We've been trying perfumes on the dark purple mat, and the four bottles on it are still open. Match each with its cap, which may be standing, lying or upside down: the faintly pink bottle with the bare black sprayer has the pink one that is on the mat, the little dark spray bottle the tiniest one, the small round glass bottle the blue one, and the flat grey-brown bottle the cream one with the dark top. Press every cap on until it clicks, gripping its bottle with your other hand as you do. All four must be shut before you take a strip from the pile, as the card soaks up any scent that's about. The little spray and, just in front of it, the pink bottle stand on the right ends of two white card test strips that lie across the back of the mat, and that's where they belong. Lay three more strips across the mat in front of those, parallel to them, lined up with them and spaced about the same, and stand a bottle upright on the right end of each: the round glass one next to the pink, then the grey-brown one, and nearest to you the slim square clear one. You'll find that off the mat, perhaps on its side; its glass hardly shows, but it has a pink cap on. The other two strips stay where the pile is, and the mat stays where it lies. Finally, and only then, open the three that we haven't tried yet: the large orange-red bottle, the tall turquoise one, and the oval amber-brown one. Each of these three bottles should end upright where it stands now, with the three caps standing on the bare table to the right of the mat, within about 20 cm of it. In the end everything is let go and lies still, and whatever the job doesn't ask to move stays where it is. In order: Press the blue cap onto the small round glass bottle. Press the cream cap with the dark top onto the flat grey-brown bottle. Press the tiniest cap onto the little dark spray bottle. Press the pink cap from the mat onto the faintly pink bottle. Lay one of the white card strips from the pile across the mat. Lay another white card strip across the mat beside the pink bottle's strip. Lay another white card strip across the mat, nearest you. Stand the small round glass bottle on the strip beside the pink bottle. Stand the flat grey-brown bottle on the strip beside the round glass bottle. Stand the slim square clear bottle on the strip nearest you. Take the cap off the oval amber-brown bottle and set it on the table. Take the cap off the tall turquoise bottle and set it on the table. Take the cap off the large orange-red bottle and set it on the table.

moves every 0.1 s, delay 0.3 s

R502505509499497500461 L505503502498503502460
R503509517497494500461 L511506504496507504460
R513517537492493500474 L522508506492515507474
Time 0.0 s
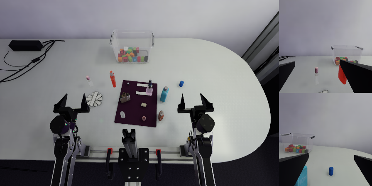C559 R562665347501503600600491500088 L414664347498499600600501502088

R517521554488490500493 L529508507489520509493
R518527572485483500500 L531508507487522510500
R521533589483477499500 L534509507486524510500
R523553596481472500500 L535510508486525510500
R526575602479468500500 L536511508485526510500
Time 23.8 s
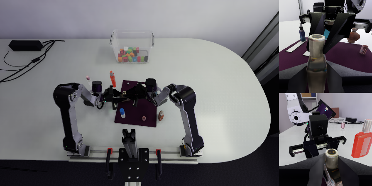C559 R470699368405526518519499598021 L475710368592535520522500402025

R499494501
R499495501
R499495501
R499495502502500502518 L500500501500500500522
R500496502501500502518 L500500501500500500522
R499497501501500501515 L500500501501500500518
R499506496 L502499500
R499507495
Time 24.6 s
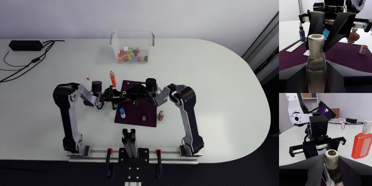C559 R470697369405524519519498598029 L474710368592535520522500402035

R500506496
R500505498
R501494498
R502483498
R503465500 L495491499
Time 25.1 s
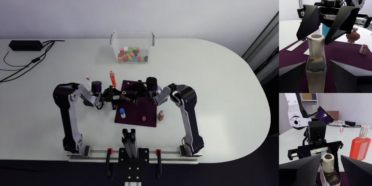C559 R470696369405523519519497598038 L474711368591535521522500402045

R505454502502500500500 L490483498
R506467510502498496500 L484466498499493501505
R506482520502497493500 L481454500498487503505
R509508534500497487500 L476453498497479505500
R510525542499496483500 L472457497496473507500
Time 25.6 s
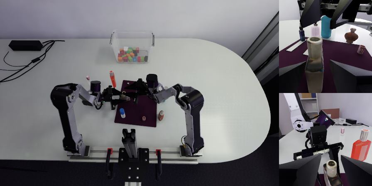C559 R472688368406528517518500598038 L472708367591536521523499403046

R511538548497495480500 L466465492495471507500
R511543551496495478500 L462469489496472507500
R510541548496496480500 L460472489496472508500
R509537543496497482500 L459472490496472508500
R507528530497498488500 L460471491496472507500
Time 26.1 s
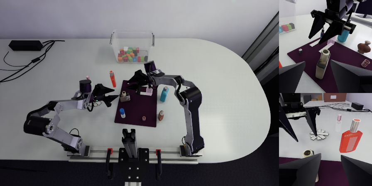C559 R475695382415553508507496600038 L459693366570551549561492421050

R504520520499499493500 L461471491496472507500
R503511511500500497500 L466471493497475506500
R502505506 L471473494498479505500
R502502503 L481480496499486504500
R502500503 L489486498499491502500
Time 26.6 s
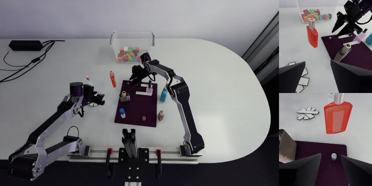C559 R478708396429570501501500600038 L437686360530568567593496463050

R502500502 L496492499500496500500
R502500502 L500495500
L501496500
L500497500
L500497500
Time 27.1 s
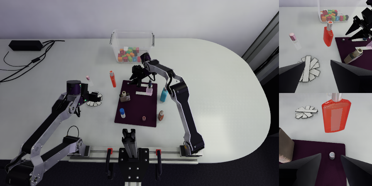C559 R478709397429571501502500600038 L430680359513571569598500481050

L500497500
L500498500
hold
hold
hold
R496506501
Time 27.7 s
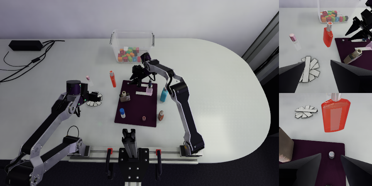C559 R478709398429571501502500600038 L430679359513571569598500481050

R492513502
R489518501
R488520499
R488517497
R489514497
R492507498
R495503498
